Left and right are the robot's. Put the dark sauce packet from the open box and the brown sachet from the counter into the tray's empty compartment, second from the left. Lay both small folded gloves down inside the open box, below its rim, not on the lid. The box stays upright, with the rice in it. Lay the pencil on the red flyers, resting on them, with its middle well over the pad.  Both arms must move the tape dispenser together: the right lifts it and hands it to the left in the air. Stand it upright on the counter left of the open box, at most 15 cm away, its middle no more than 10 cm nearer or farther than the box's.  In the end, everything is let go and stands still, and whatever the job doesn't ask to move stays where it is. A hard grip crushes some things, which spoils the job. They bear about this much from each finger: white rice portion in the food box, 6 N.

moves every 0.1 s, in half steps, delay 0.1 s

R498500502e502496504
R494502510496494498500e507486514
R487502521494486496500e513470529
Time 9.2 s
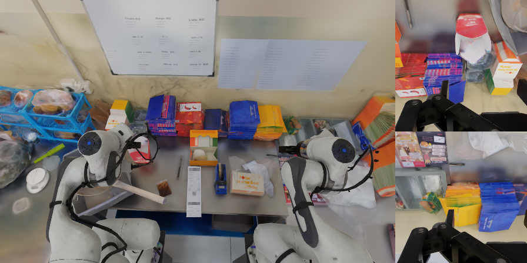C555 R603711370500587550400498504088e583669220 L421711376499586551400497502088e431671224

R476506537488476493500e520448551
R461506556483466489500e530426577
R446508577479458487500e537408606
R430514593475450487500e538394634
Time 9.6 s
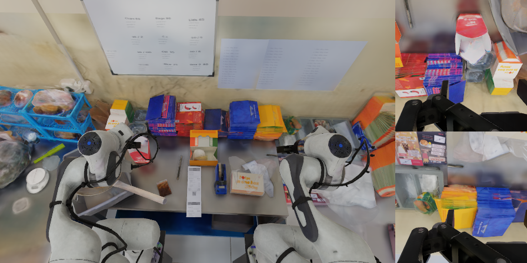C555 R600713373499589545400503492088e585664226 L421711376499586551400497502088e431671224

R417526606471442485500e536390661
R403538617467436486500e527392685
R388554621465432486500e516402705
R374570624463428488500e504416722
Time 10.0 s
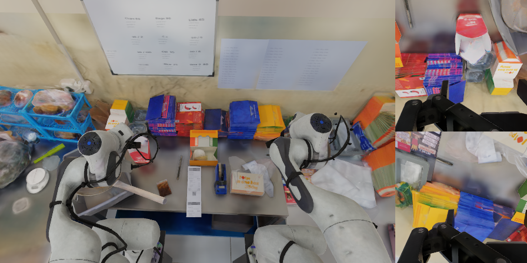C555 R588719386496594533408509462088e589652246 L421711376499586551400497502088e431671224

R359586621463424488500e489436731
R347602613463422490500e475458733
R337616602464422492500e459480732
R330628588466422494500e446502725
